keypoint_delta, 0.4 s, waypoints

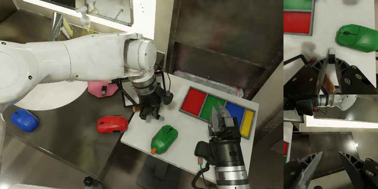R 208 498 296, -7 -26 96, 2 -97 -26, 40. L 49 681 375, 24 97 -10, -39 0 -92, 17. Camera 705, 0 83 57, 100 0 0

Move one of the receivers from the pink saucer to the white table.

R501500500499506501500497499 L500508498507500516493500484
